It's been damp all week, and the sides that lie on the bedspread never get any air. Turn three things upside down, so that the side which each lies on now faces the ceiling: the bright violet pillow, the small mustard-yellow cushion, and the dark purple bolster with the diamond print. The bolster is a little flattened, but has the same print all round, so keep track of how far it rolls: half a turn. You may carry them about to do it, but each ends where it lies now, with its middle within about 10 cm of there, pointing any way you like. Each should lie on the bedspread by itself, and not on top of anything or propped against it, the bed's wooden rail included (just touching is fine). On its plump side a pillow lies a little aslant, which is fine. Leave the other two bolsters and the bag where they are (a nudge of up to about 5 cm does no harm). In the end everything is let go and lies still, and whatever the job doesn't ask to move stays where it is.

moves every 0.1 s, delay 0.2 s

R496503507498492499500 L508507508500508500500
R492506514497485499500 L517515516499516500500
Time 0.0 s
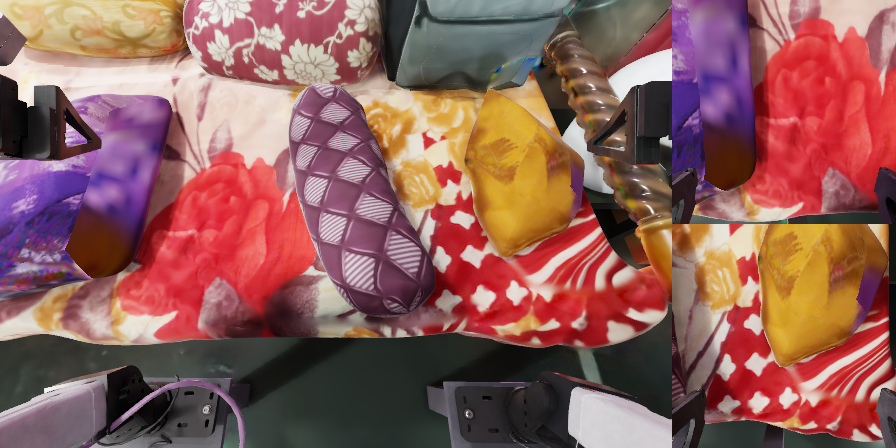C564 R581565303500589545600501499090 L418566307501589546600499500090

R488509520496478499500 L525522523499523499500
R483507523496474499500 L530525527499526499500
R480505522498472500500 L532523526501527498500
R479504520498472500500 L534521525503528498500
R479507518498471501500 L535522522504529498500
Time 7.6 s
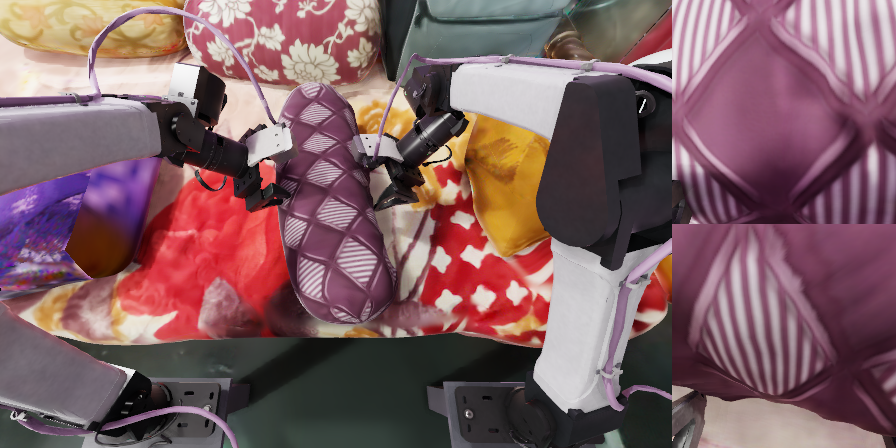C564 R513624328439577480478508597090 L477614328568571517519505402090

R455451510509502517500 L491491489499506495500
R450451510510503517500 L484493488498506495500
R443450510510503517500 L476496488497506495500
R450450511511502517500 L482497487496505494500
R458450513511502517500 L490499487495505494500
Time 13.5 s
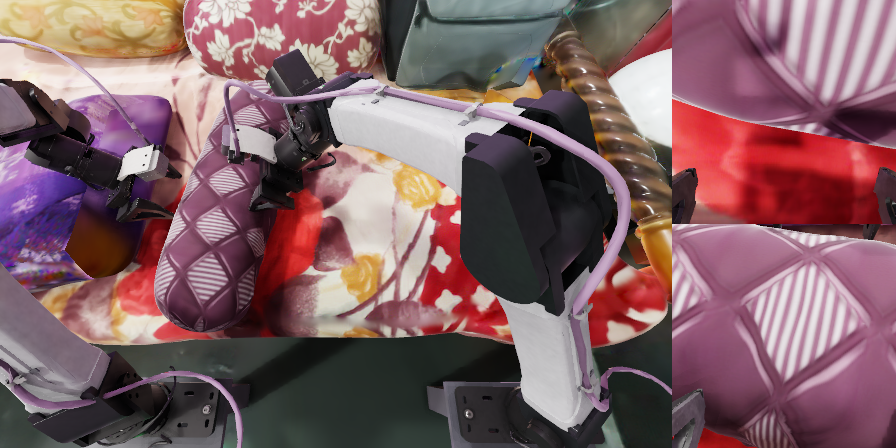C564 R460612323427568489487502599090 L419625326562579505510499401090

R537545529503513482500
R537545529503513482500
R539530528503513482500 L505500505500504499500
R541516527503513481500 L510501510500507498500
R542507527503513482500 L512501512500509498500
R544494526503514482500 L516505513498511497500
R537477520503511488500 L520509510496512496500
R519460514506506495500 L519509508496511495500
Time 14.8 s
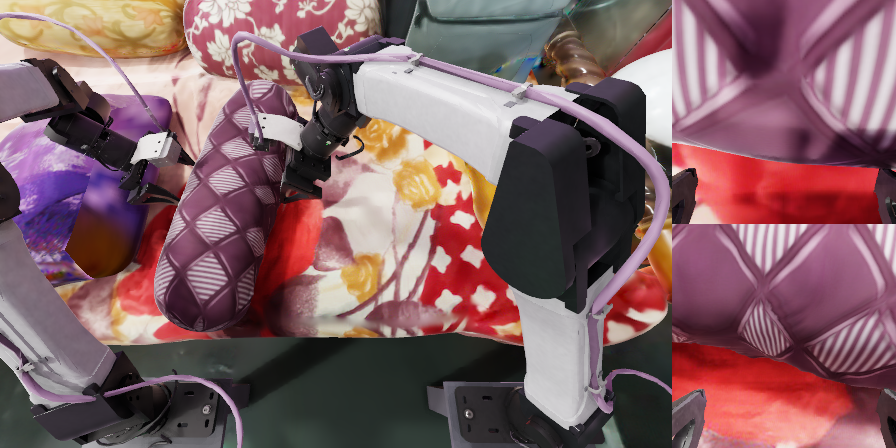C564 R477608325441580493500509600090 L425623333562578499497501400090

R539458500504510506500 L518491496497502495500
R527464502504507506500 L515491497498501496500
R526463505505508507500 L517486497498501496500
R529464506504510507500 L519481497499502497500
R532466505503511506500 L520479496499502497500
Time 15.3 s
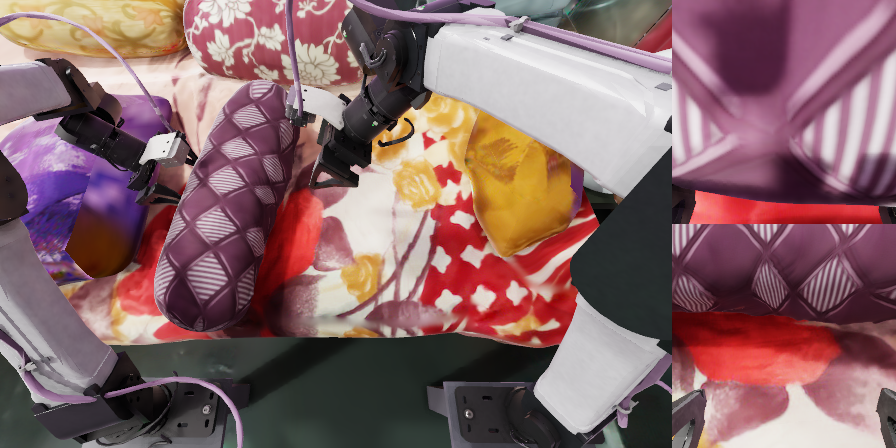C564 R491597324438579499510509599090 L429623331564577496495499400090

R537467512502515507500 L525474495498502498500
R538472515501518508500 L528471494497502499500
R528479513501515507500 L524476494497502499500
R529481516501516507500 L526475493496502499500
R530480519502518508500 L528475492496502500500
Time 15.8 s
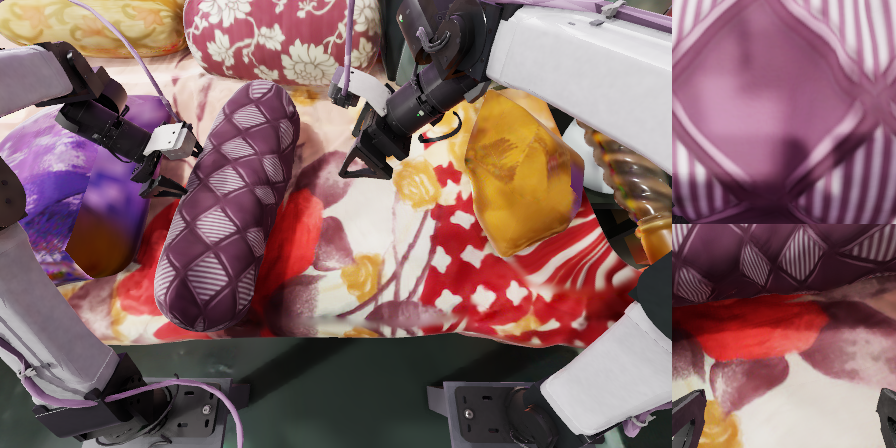C564 R505593325436577504526517595090 L435616331563577495492500400090

R523479516504514507500 L523480493496502500500
R529478517504517507500 L529478491496502501500
R532477518504519508500 L532477490495501502500
R539480516502522509500 L538476489495501504500
R544480517502524509500 L542476488495501505500
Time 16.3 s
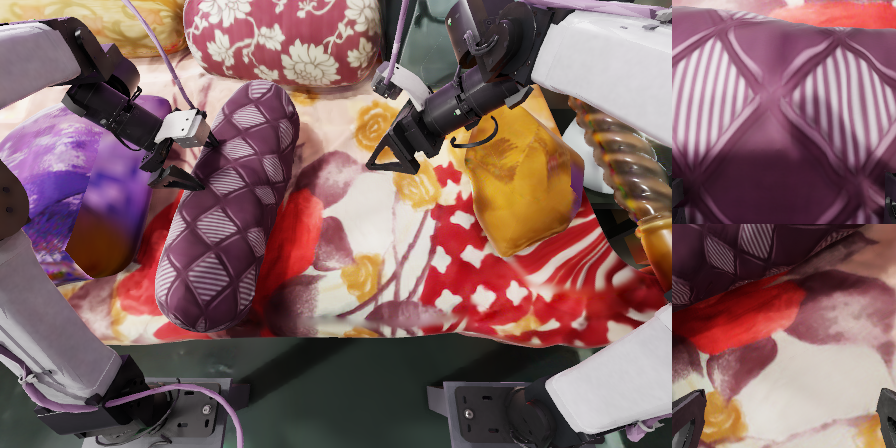C564 R517594328435575510544527586090 L444609331562578493490500401090

R543480516502524509500 L541480488495499507500
R541480514502523509500 L538484491496498508500
R541481512502523509500 L536489496498497510500
R542482510503523509500 L536491500499497511500
R542483507503523509500 L536494503501497511500
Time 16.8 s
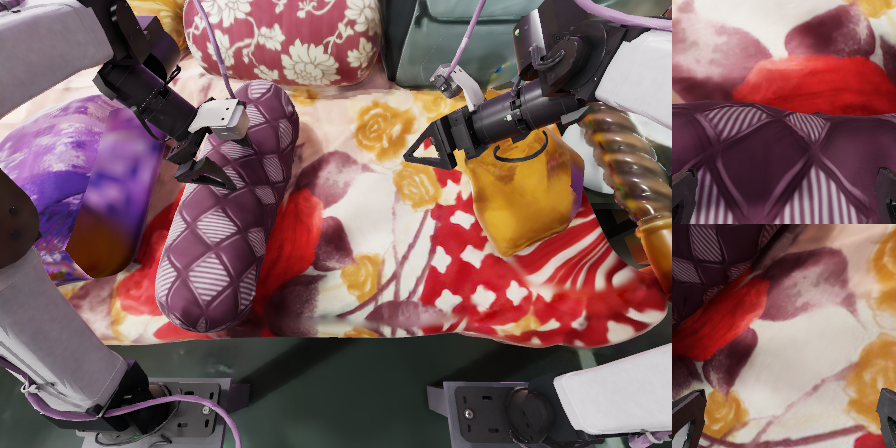C564 R535595329434572522565540565090 L460602326557581488487495401090

R541482506503523509500 L536495505503496511500
R540482506503523509500 L536499505503496511500
R540483505503523509500 L538500506504496511500
R540485502504523509500 L540502507505497510500
R540485501504523508500 L540506508504497509500
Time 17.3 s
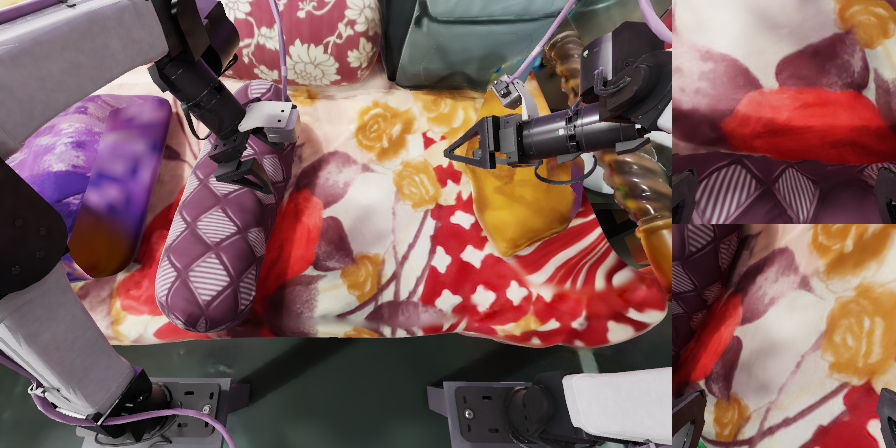C564 R551596327435568535576553538090 L476600323546588486488490401090

R539485499504523508500 L539513508503497509500
R539485499504523508500 L539518509502496509500
R538487497504523508500 L539521508501497509500
R537488495505522508500 L540521509502497508500
R536488494505522508500 L541520509503497506500
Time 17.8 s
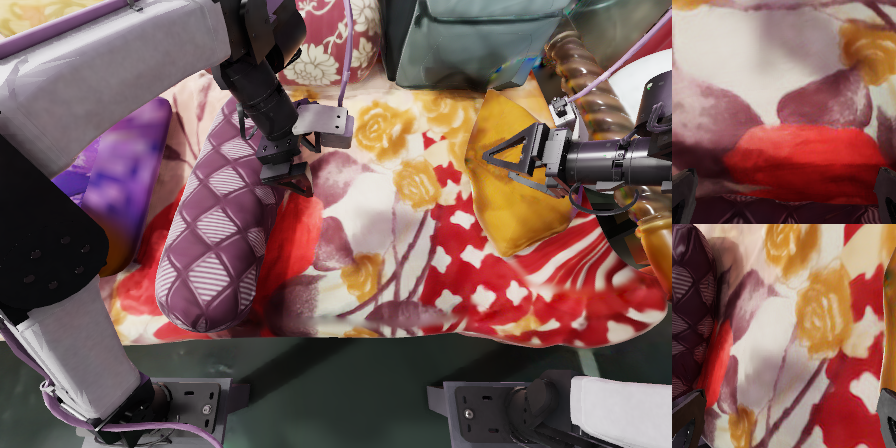C564 R566599322440564548575565507090 L491600321537592488490492401090

R536488493505522507500 L540520507503498504500
R535488493505522507500 L541519508503498502500
R534489492505522507500 L541520509503498501500
R533490490506522507500 L541521510503498501500
R532491489506522507500 L541523509503498501500
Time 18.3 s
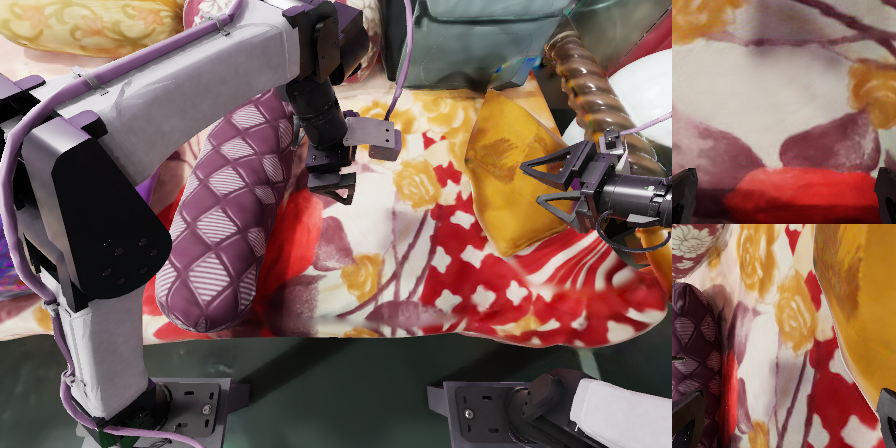C564 R578601315448560561563575481090 L506604320532594489491492401090

R531491488506522507500 L538523508503499500500
R530491488506522507500 L535522507503499500500
R529492487506522506500 L531521508503499500500
R528493486506521506500 L529520509504499500500
R526496488507520506500 L522517508503500500500
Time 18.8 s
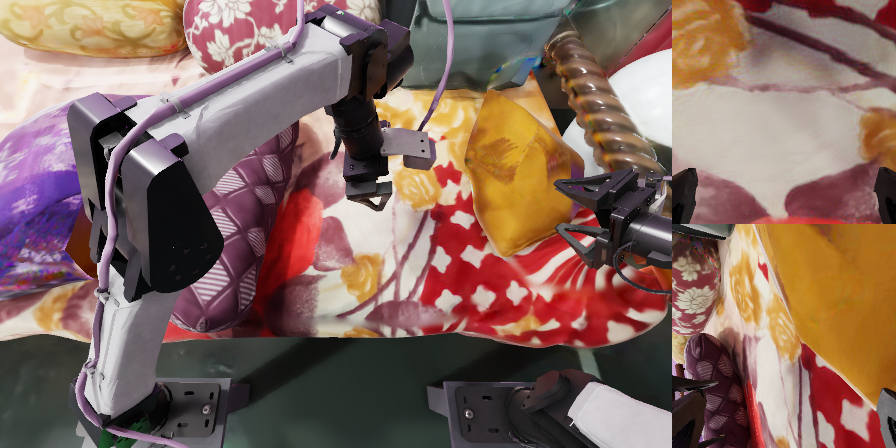C564 R588604306458555572541583461090 L519609320532594490492492401090

R524499489507518505500 L515514507503500500500
R519509495508514503500 L510501508503500495500
R516515501510511500500 L507490507504500491500
R515521506511508498500 L506479506504500488500
R517524509512507497500 L506463506505500484500
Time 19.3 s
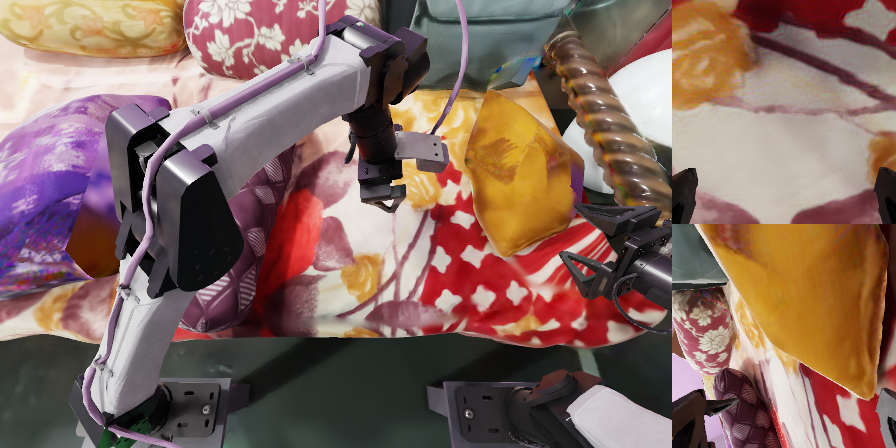C564 R592611299468550581516587452090 L523612320532594491492493401090

R520520511513506495500 L505451510506499482500
R521513512514505492500 L502453510505499484500
R522506512514505490500 L502461507503499487500
R521502510509505488500 L502471505502500490500
R520503506504506488500 L502477503501500492500
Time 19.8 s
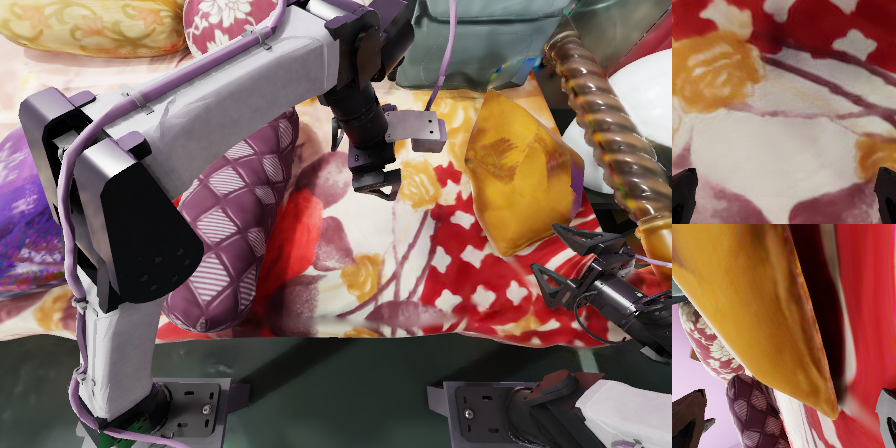C564 R591624299467540586502591458089 L521600321545589494494497400090

R518505503500506490500 L502478503502500493500
R517506502498506491500 L502477503502500493500
R516506501498506491500 L502478504503500493500
R516506501498506492500 L503479504502500494500
R516506501498506492500 L503479505503500494500
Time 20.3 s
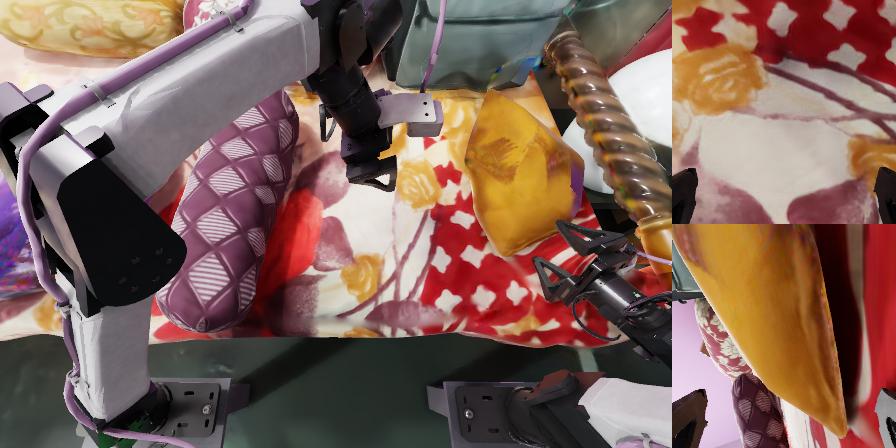C564 R592623300468534588505594466089 L520595321549587494495496400090

R516506501497506492500 L503480504503500494500
R515506501497506492500 L503482504503500495500
R515506501497506492500 L503484504503500495500
R515506501497506492500 L504486504502500495500
R514506500497506493500 L505487505503500495500
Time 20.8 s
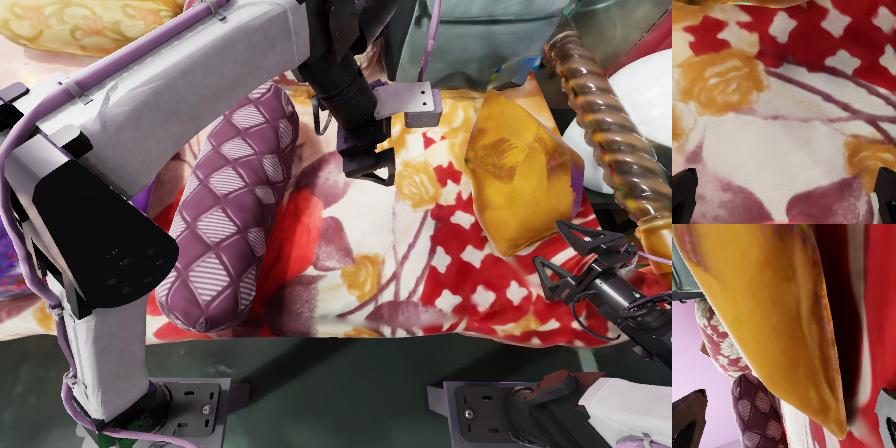C564 R592623300468534589505594466089 L519591321551586494495496400090

R513505500497505494500 L505488505503500496500
R513505500497505494500 L505488505503501496500
R512505500497505494500 L505488505503501496500
R512505500497505495500 L505491504503501496500
R511505500497505495500 L503497503
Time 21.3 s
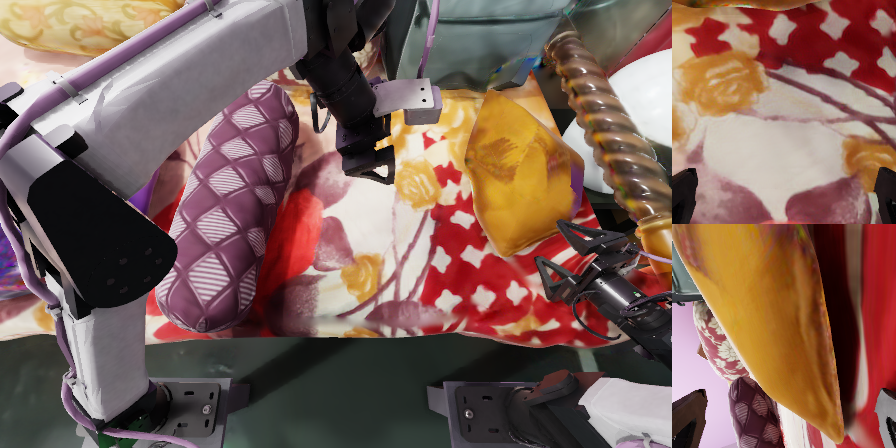C564 R593623301469535589507594466089 L519589321553585495496496400090

R511504500498505495500 L502499502
R511504500498505495500 L502499502
R510504499498504496500 L501500502
R509504499498504496500
R509504499498504497500
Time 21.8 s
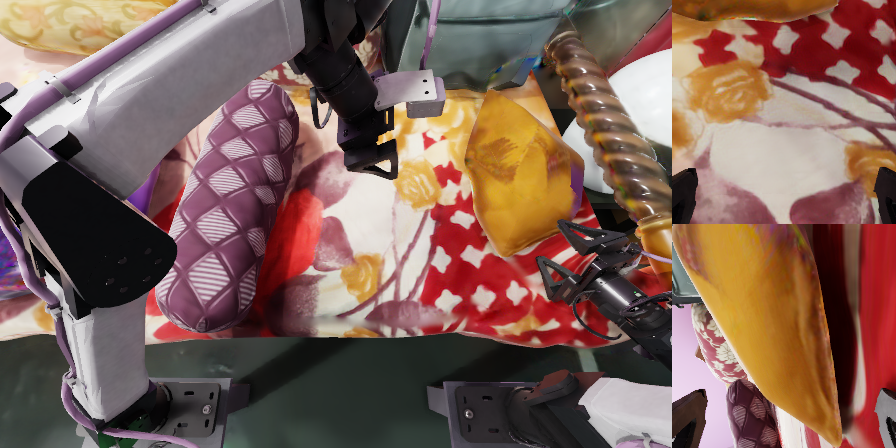C564 R594624301471535589508594466089 L520588322555584495495497400090

R508504499498503497500
R508504499498503497500
R507504500498503497500
R506504500498503497500
R506504500498503497500
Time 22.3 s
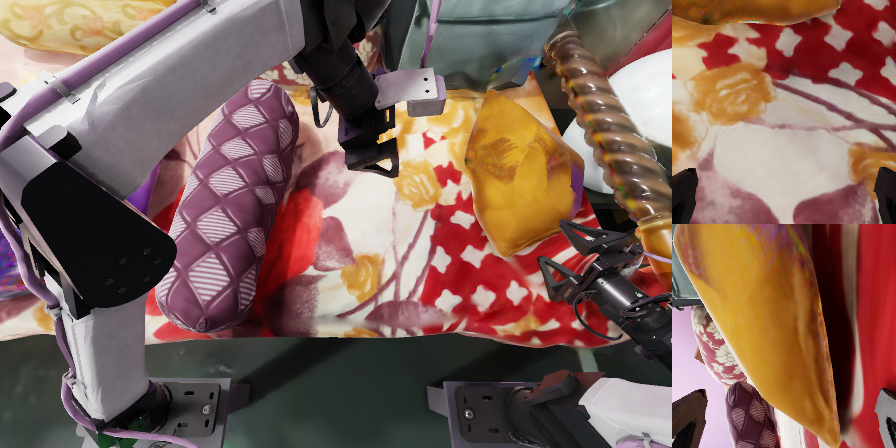C564 R595624301472535589508594466089 L520587322555583496495499400090

R506504500498503497500
R506504500497502498500
R506504500497502498500
R506504500497502498500 L485500502
R506504500497502498500 L470500503500499500500
R506504500497502498500 L458498505500498499500
